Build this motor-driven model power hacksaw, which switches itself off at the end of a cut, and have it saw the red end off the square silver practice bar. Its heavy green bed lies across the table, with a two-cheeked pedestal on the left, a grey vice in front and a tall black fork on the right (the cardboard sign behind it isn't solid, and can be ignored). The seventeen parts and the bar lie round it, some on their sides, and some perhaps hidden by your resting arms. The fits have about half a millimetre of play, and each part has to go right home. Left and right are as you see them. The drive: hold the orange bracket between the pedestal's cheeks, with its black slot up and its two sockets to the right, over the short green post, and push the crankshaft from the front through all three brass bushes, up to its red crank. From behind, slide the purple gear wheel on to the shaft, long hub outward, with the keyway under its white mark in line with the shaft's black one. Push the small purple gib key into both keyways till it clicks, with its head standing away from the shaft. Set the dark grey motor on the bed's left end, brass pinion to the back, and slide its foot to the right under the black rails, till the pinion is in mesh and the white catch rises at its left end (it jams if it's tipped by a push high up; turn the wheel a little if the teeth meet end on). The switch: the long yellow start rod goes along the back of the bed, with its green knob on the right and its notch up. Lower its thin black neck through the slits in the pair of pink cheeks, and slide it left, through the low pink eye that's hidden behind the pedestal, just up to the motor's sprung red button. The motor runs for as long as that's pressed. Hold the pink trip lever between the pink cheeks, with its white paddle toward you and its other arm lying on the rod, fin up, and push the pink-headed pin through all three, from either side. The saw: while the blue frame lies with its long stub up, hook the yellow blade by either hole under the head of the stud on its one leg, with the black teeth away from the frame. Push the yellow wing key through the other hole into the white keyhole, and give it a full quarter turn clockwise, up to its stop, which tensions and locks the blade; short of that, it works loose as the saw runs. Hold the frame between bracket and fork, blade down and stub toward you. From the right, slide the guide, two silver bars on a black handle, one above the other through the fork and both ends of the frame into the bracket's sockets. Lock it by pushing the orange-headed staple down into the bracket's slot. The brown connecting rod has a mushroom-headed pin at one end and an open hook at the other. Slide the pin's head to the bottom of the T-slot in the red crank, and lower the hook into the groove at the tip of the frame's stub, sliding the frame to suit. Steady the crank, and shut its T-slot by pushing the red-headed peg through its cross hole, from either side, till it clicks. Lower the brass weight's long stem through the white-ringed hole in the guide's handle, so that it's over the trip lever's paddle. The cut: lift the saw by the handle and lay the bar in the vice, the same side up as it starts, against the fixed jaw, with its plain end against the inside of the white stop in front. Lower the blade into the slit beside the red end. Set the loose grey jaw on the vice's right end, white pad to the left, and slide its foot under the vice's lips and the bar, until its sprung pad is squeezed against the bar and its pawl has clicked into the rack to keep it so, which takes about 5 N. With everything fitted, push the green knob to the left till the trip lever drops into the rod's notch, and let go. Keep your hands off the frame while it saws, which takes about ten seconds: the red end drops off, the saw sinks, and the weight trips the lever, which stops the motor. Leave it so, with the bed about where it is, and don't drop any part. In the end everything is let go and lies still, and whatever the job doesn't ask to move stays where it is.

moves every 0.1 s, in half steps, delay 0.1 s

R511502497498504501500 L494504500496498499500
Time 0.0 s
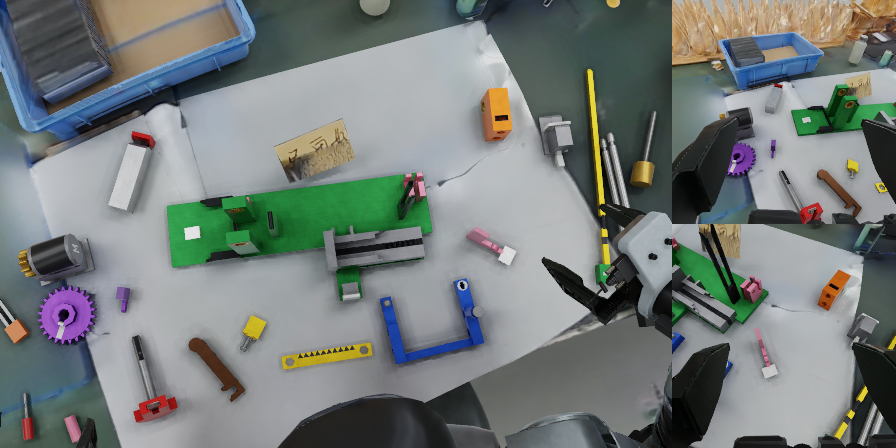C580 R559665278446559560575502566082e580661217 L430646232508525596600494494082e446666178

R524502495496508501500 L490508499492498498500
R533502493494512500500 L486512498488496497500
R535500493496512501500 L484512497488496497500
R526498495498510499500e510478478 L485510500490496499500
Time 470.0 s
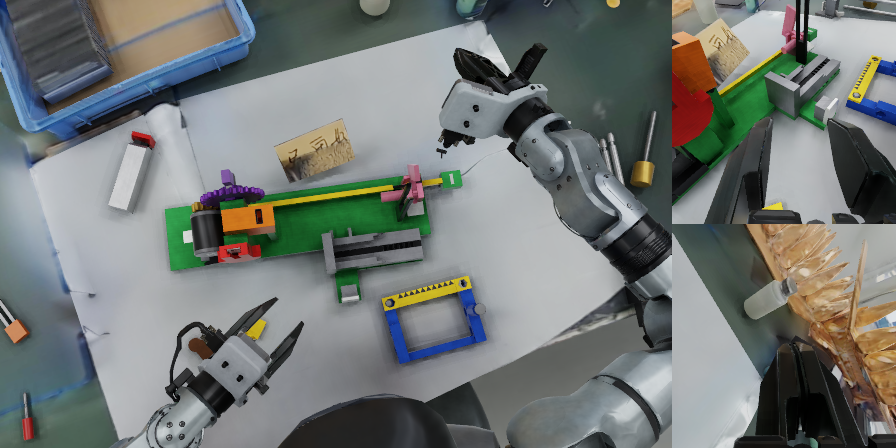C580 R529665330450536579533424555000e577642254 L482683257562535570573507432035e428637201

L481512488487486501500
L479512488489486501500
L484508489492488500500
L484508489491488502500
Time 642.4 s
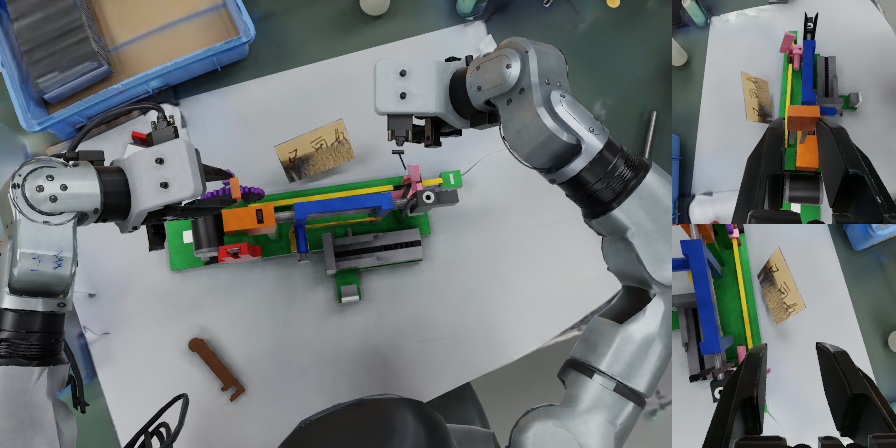C580 R510660307446584509501491600031e562625268 L472650285577562516517504402019e437623230

L526480491495508490490e505494506
L514486496498504493490e503496503
L511490499
L506492500
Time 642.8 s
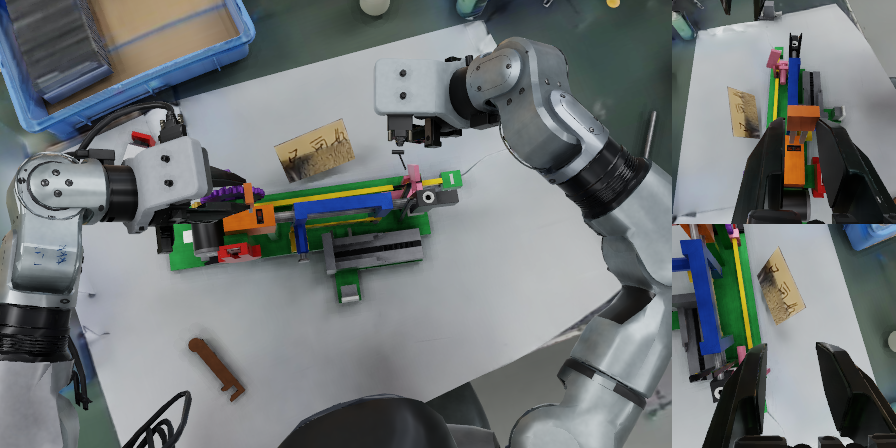C580 R510660307446584509501491600031e562625268 L474649284579560512515500401019e437623231

L506492500
L506492500
L506492500
L506492500
L506492500
L506494500
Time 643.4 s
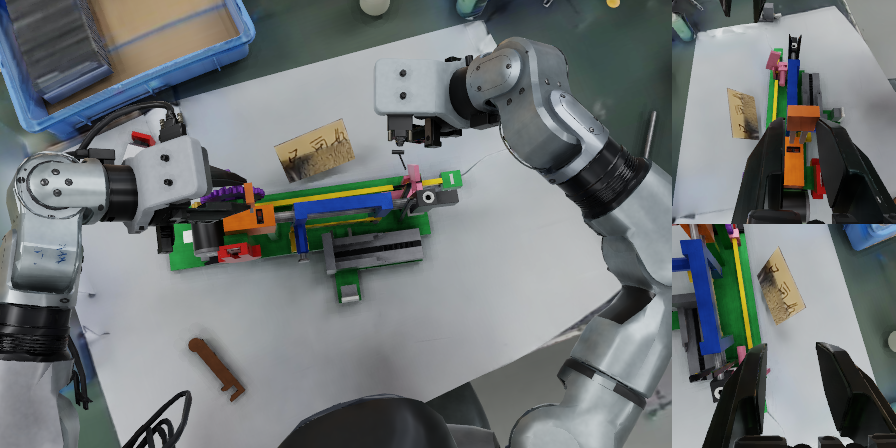C580 R510660307446584509501491600031e562625268 L474648284580559512515500401019e437623231

L504498499
hold
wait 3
L499526502e498510501
L499574502e493532502
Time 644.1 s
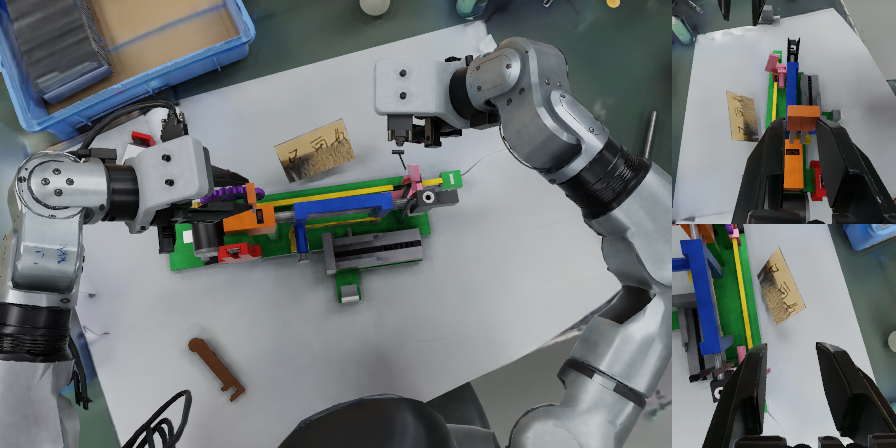C580 R510660307446584509501491600031e562625268 L475648283580559511514500401019e437623231

L500592500e491542502
L502558499e494526500
L502518501
L502504501
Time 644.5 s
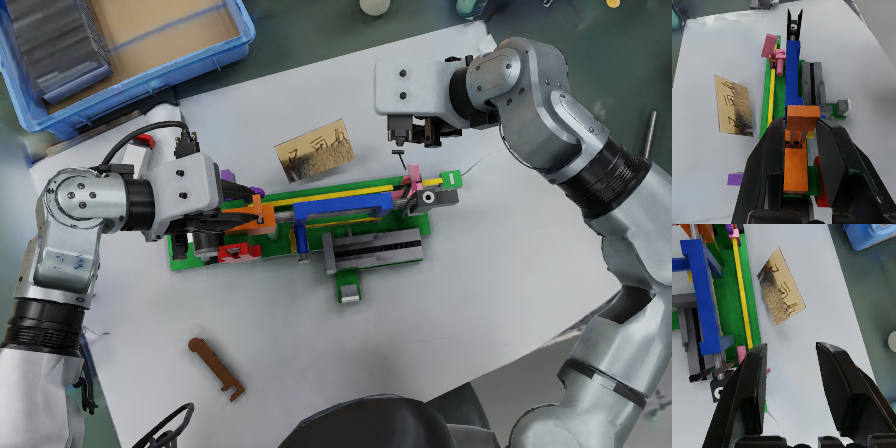C580 R510660307446584509501491600031e562625268 L475660283581558511514499401019e436628231

hold
hold
hold
hold
L499504502501500504490
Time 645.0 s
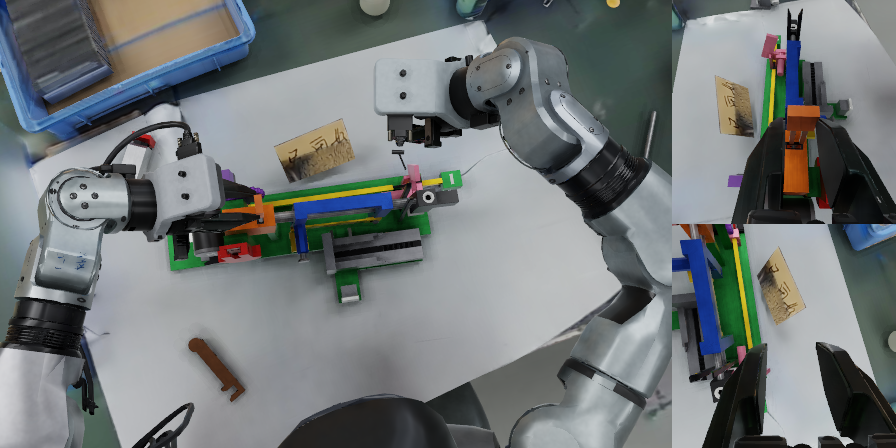C580 R510660307446584509501491600031e562625268 L475660283580558511514500401019e436628231

L501506502
L502506501
L500506500
L498508499
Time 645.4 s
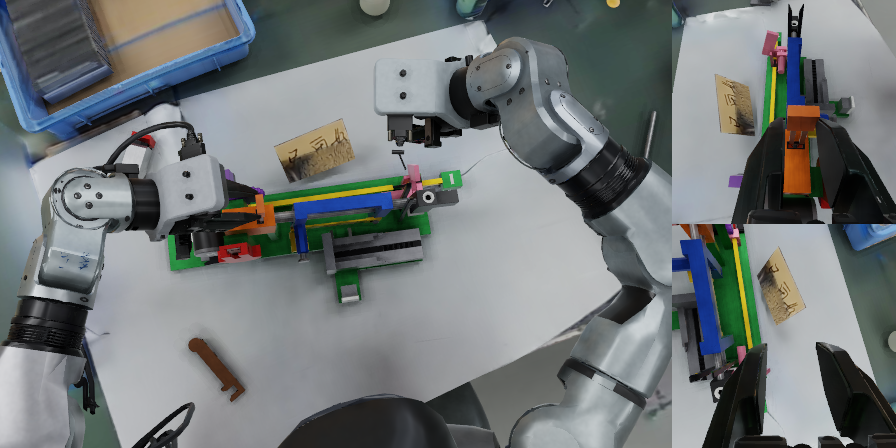C580 R510660307446584509501491600031e562625268 L475661284579560511514500401019e436628231

L498508501
L498510501
L498510501
L496512499
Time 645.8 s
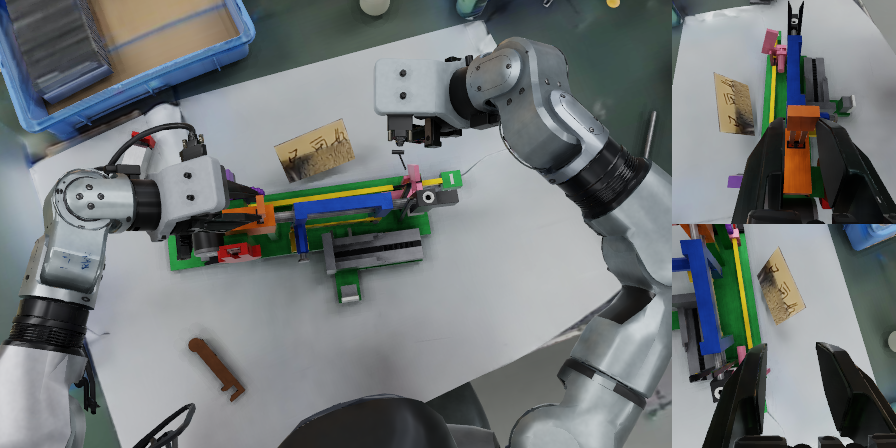C580 R510660307446584509501491600031e562625268 L475662284580560511513501401019e436629231

L498514499
L498514499
L498512499
L500512500
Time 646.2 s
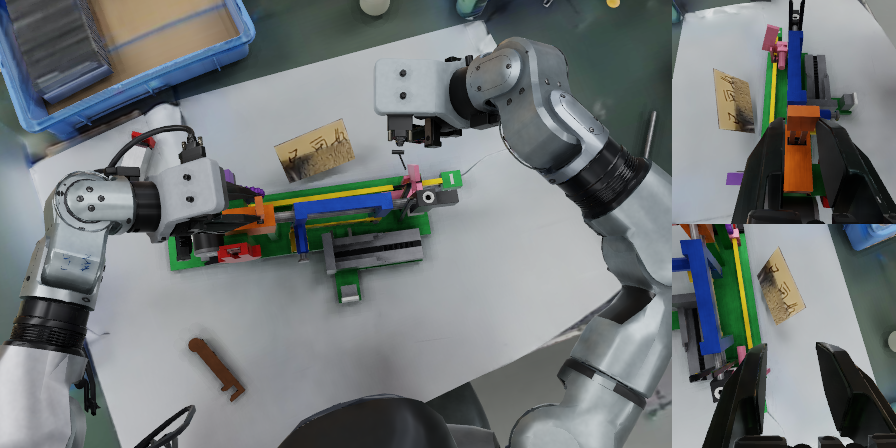C580 R510660307446584509501491600031e562625268 L475663284579560512514501401019e436629231

L500510500
L500510500
L500508500
L500510500
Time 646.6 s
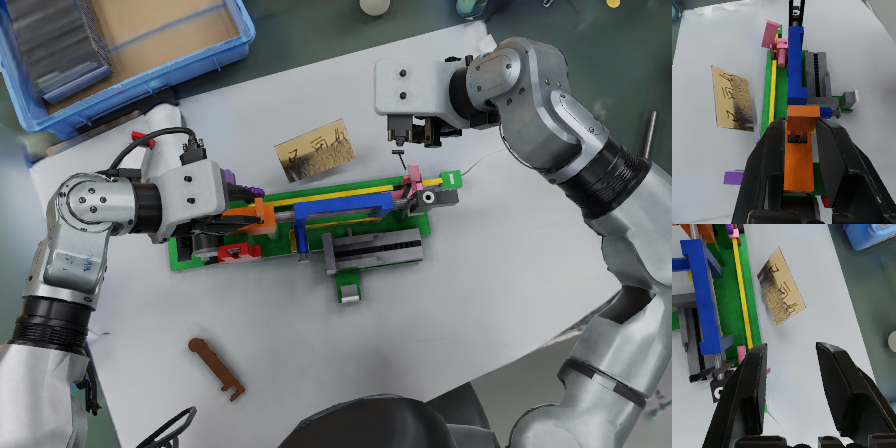C580 R510660307446584509501491600031e562625268 L475665284579560512514500401019e436630231

L500510500
L500512500
L500510500
L500508500
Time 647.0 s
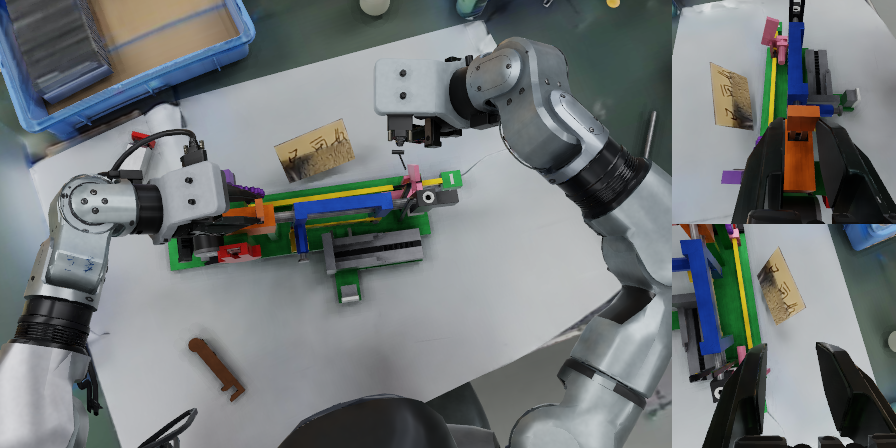C580 R510660307446584509501491600031e562625268 L474666284579560511514500401019e436631232

L500508500
L500510500
L500512500
L500512500
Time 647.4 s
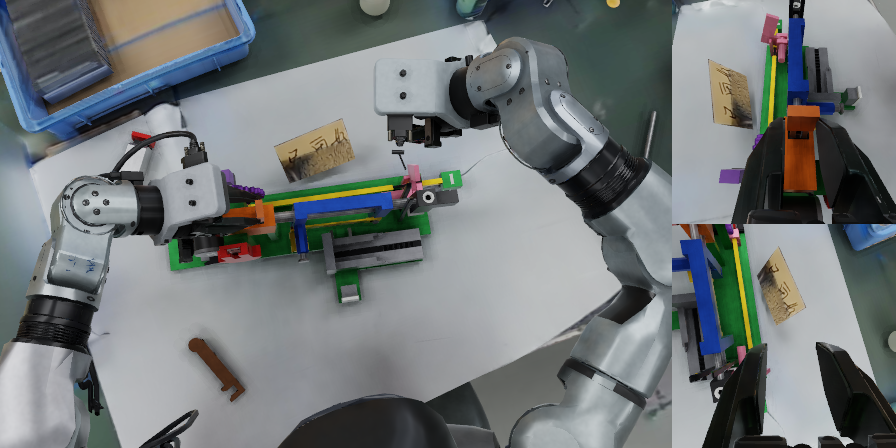C580 R510660307446584509501491600031e562625268 L474668284579560511514500401019e436631232

L500510500
L500508500
L500508500
L500510500
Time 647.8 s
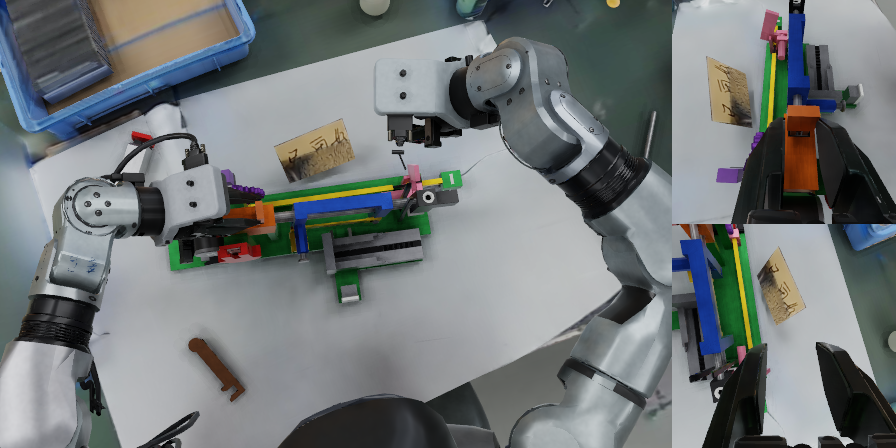C580 R510660307446584509501491600031e562625268 L474669284579560511514500401019e436632232

L500512500
L500510500
L500510500
L500508500
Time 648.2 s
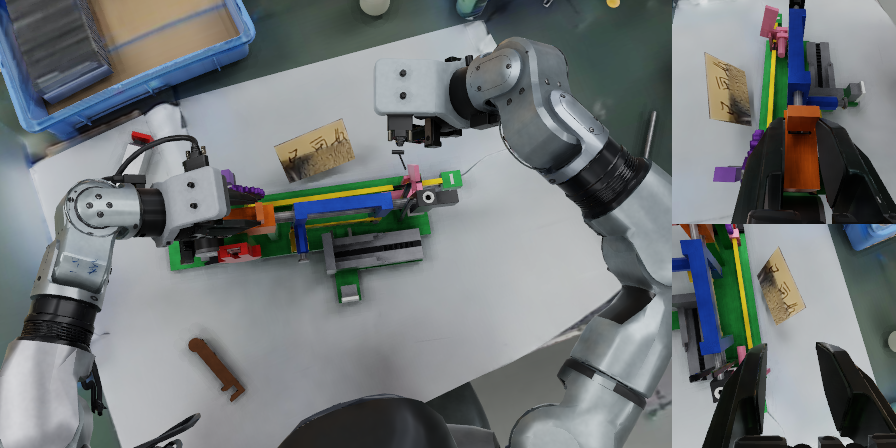C580 R510660307446584509501491600031e562625268 L474670283579560511514500401019e436633232

L500510500
L500510500
L500510500
L500510500
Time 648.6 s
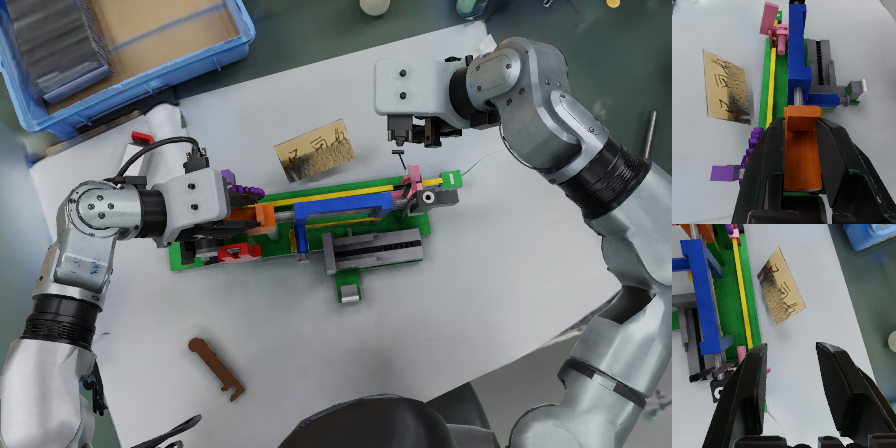C580 R510660307446584509501491600031e562625268 L474672283579560511514500401019e436634232

L500512500
L500514500
L500518500
L500518500
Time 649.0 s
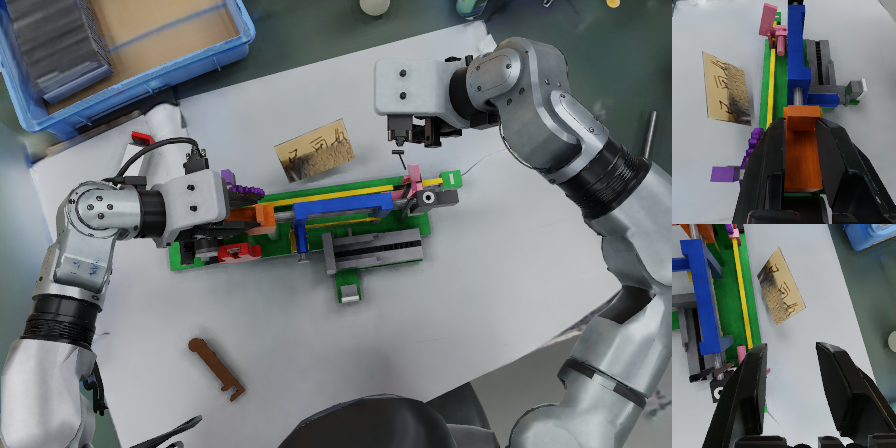C580 R510660307446584509501491600031e562625268 L474672283580559511513502401019e436634232

L500500500500500500490
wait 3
L502506501
L502508501
L500510500
L500512500
L500516500
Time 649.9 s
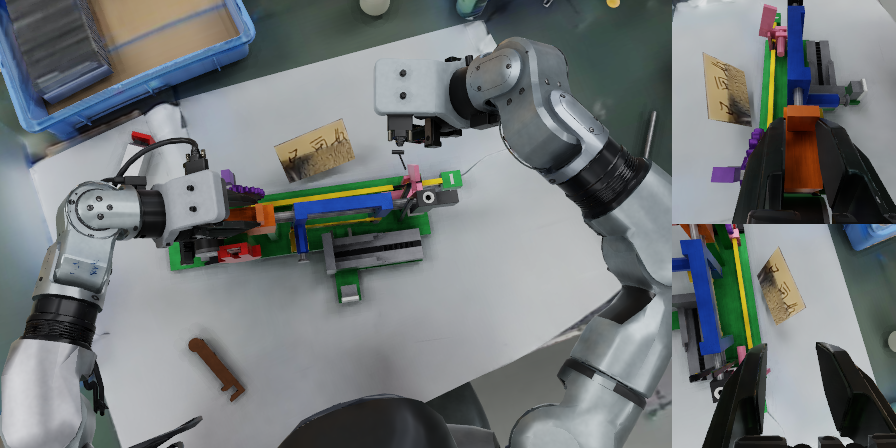C580 R510660307446584509501491600031e562625268 L474672283580559511512502401019e436634232

L498516499
L498520499
L496522501
L496524501
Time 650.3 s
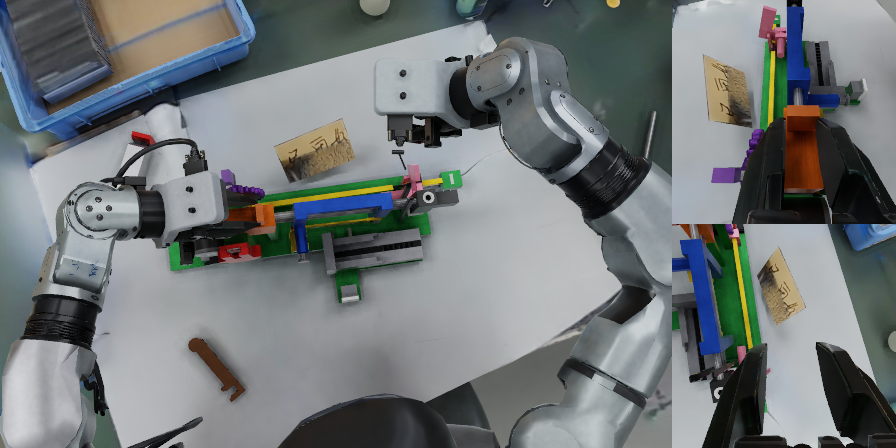C580 R510660307446584509501491600031e562625268 L474672283581558511511503401019e436634232

L500500500500500500490
hold
hold
hold
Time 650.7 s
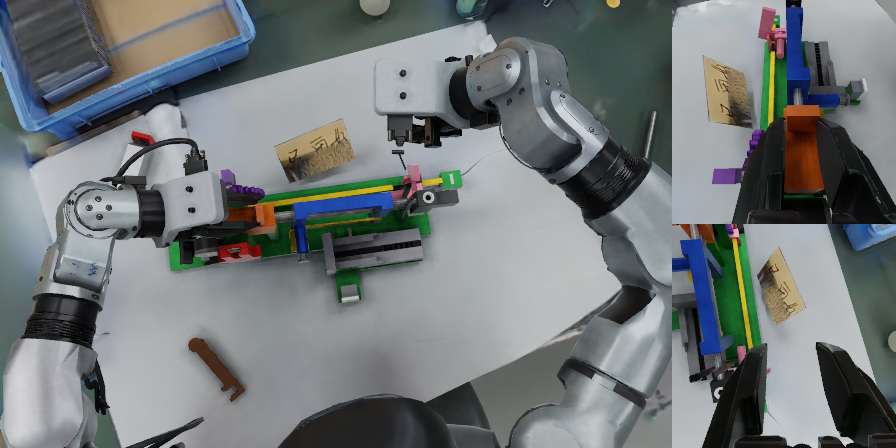C580 R510660307446584509501491600031e562625268 L474672283581558511511503401019e436635232

hold
L502502501500500500514
L502502501500500500514
L502502501500500500511
hold
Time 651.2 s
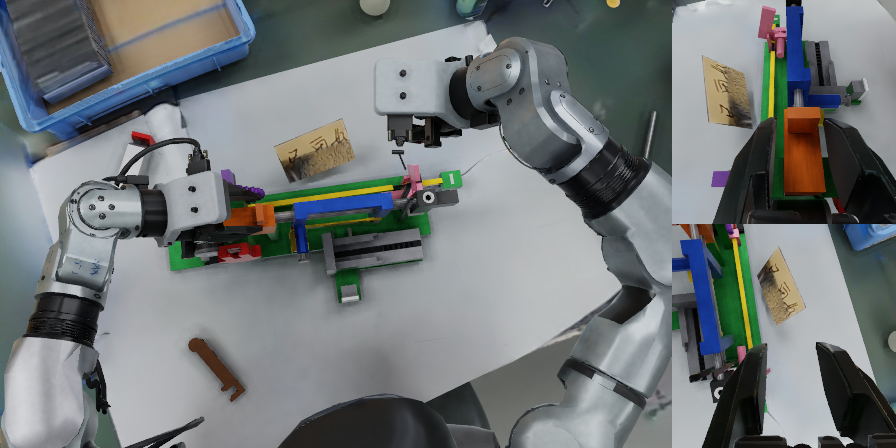C580 R510660307446584509501491600031e562625268 L474672284581558511511503401031e436635232

hold
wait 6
L482488497
L466476494
L463460491
